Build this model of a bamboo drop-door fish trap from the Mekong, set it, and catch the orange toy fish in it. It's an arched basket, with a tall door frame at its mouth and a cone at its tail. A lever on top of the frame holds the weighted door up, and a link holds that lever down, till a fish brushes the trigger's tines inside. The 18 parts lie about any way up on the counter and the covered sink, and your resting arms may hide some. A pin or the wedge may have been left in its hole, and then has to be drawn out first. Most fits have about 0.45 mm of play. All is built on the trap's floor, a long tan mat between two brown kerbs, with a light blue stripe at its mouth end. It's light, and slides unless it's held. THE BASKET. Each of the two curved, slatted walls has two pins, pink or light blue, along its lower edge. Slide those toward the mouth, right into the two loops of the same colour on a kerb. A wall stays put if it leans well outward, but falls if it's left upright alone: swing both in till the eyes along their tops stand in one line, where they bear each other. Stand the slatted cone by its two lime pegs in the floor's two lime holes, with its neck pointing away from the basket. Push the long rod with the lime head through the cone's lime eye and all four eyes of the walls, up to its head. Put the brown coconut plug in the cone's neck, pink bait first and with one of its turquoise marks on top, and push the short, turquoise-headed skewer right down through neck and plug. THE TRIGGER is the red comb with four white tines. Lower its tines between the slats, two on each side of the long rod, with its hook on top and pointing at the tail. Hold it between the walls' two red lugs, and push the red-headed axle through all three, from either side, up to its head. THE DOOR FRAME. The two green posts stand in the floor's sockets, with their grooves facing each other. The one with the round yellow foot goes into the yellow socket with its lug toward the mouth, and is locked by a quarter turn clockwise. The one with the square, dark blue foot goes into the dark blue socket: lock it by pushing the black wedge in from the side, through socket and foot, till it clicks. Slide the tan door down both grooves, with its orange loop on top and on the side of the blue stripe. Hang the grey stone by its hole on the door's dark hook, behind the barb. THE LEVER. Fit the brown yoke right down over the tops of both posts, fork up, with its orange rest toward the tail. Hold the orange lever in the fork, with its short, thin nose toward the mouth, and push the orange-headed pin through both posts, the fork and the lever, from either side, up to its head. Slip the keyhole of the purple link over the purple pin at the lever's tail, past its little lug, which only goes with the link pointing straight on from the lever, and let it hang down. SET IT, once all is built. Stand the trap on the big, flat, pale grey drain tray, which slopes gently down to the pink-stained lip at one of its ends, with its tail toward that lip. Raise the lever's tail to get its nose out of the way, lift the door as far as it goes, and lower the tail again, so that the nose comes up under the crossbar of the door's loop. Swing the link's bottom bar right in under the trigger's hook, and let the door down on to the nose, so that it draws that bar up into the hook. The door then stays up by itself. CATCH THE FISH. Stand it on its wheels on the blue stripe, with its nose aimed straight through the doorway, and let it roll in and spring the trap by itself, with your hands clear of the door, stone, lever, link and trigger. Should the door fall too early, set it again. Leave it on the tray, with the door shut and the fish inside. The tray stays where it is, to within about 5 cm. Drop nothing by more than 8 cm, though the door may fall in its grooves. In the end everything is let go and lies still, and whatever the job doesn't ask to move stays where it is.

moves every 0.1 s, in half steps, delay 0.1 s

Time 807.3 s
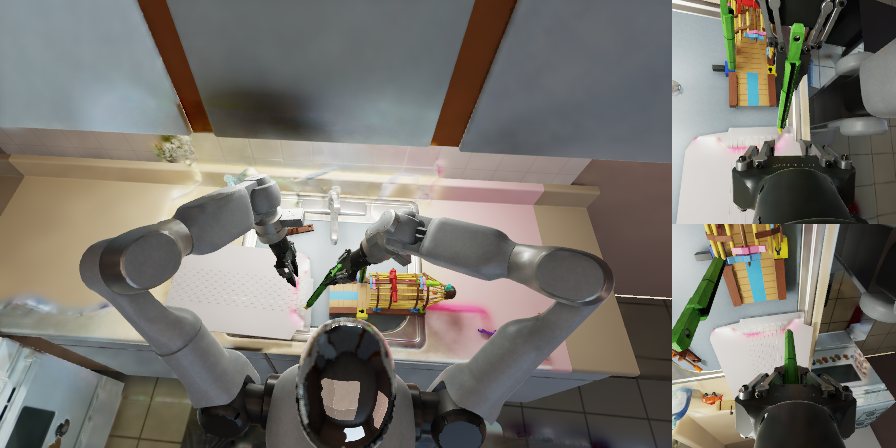C558 R495755362442580489494482402019e605654322 L473756363525593472494472404037e416638318

R551506492510494478490 L519524494505496481500
R565508490511494473490 L531542494507494472500
R549502493508496480490 L522538488504496479500
R549504493508496480490e469456457 L526542485506496477500
R564508492511494473490e457446447 L535552491509494470500e451540509
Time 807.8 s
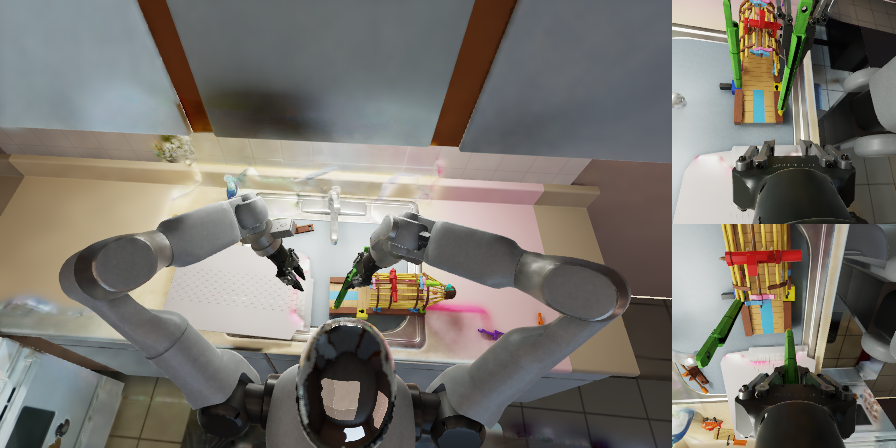C558 R509756360459591494496492400019e602645313 L479763363543588479493480402037e405644318

R546504493511496482490 L521542484502496479500e469528510
R535502493508498486490 L524540485504496479500
R542504494507496482490 L535550493509494470500
R530502496506498489490e470474473 L521542484502496479500
R509502496e472480481 L524538485504496479500
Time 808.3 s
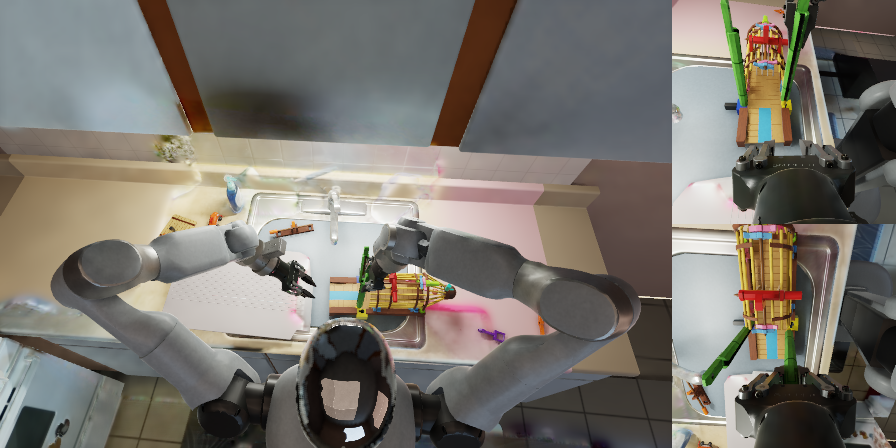C558 R520757359473596500499499400019e597638305 L486775361562577486494487401037e394655321

R506502499 L535548493510494470500
L521542484502496479500
L524538487502496479500
L532538498507494474500
L520540490503494481500
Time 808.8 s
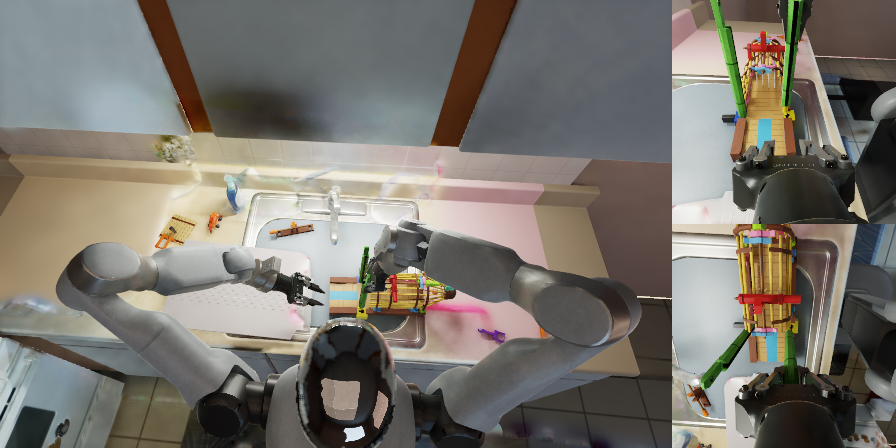C558 R521757358474597500499500400019e594636302 L493785360577563494496495400037e387668326

Re487494498 L522528496504496487500e501534528
Re487494498 L524522499504498487500
L520524496502498489500
L516520501502498491500
L511512502
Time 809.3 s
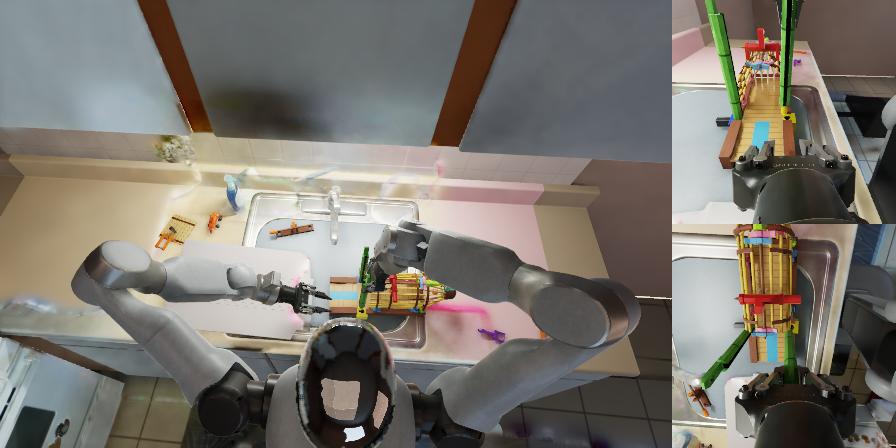C558 R521757358474597501499500400019e593635302 L498792358585553497498498400037e386678332

L509508502
L511506504502498498500
L510508500
L510508500
L513508502502500498500
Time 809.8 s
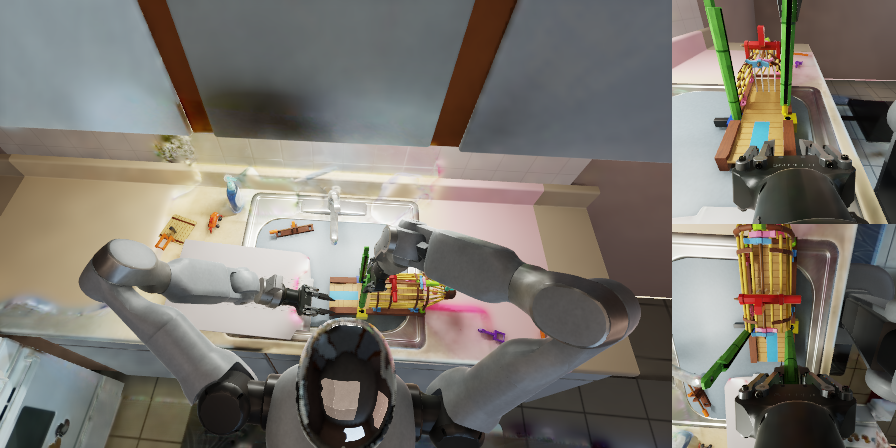C558 R521757358474597501499500400019e593635302 L501794358586552498499498400037e387681335

L511506502
L504504501
hold
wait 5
L510506498
L518510497
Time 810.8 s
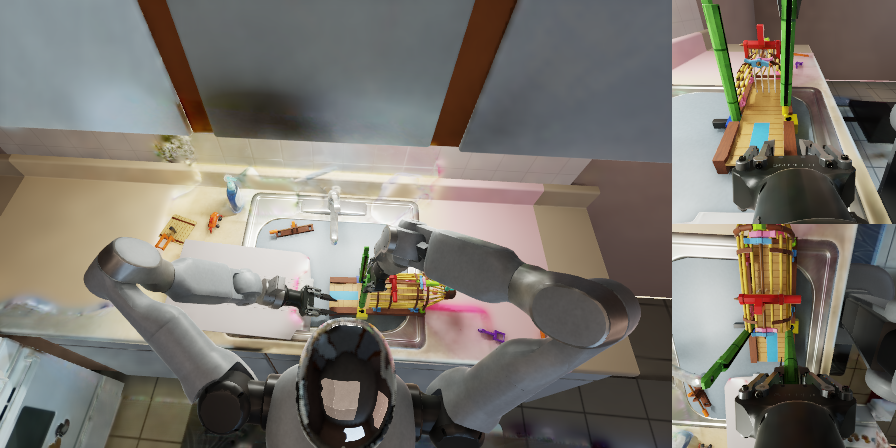C558 R521757358474597501499500400019e592635302 L503795359586551499499499400037e388682337

L517508495
L509504496
L509504496
L511506496500500498500
L513506493e501516508
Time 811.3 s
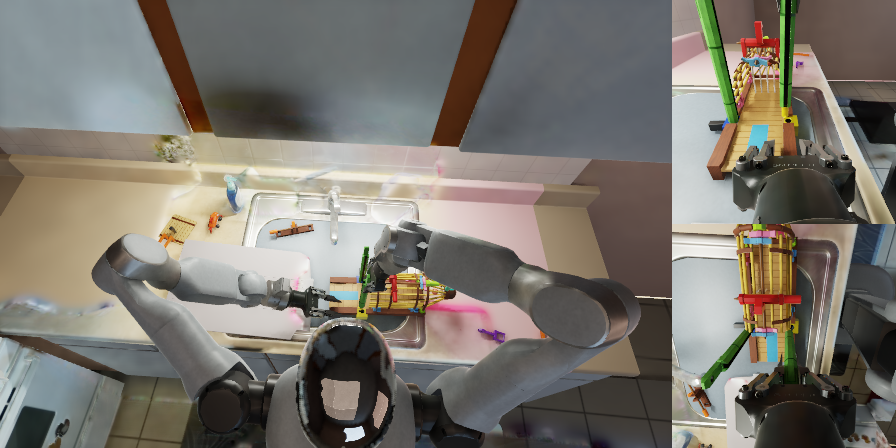C558 R521757358474597501499500400019e592635302 L506797358586550499499499400037e390684340

L511508496
L510506498
L504504499
hold
L500500500498500500462
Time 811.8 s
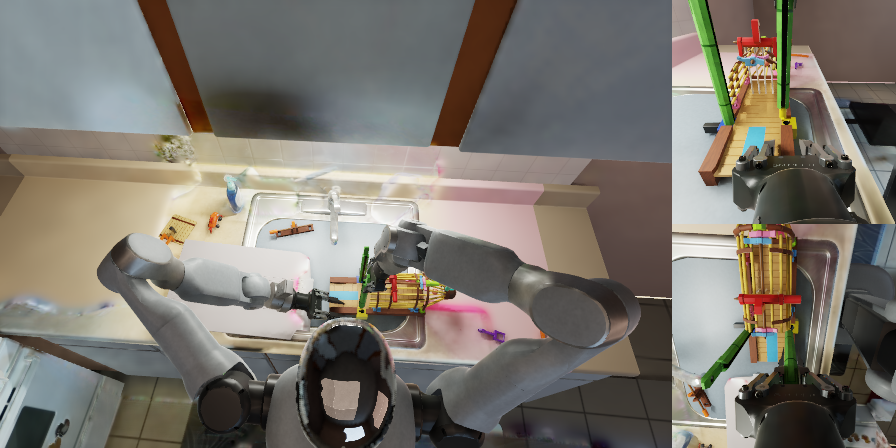C558 R521757358474597501499500400019e592635302 L508798357587550499499499400037e391686342

L500500500498500500462
L498502500500500500473
L498502500500500500482
L500502500500500500481
L500500500500500500481
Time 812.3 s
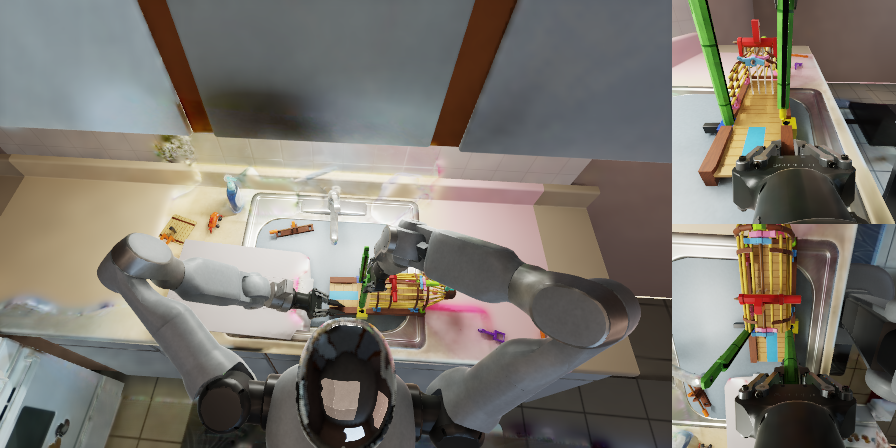C558 R521757358474597501499500400019e592635302 L508798357587549498499499400019e391686342

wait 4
R502500498498500498490
R504500497
R506498499
R507500497
R504504497
R502510498
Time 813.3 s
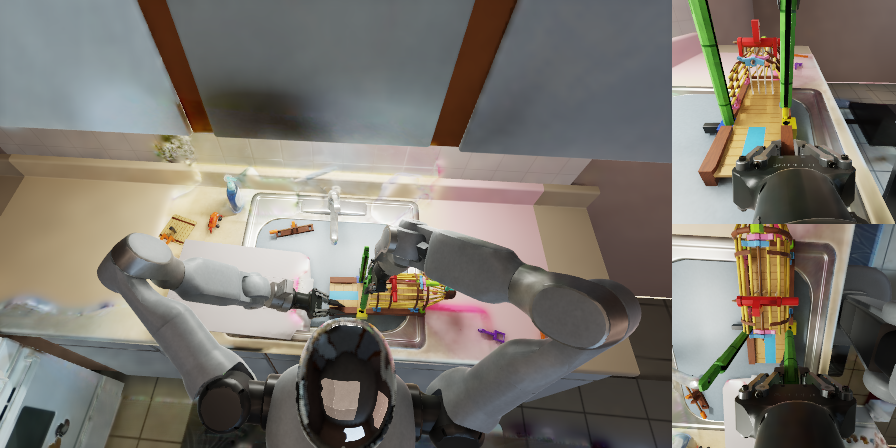C558 R522757358475597500499499400019e592635301 L508798357587549498499499400019e391686342

R500510500
R502512498
R500514500
R500510498
R502510498
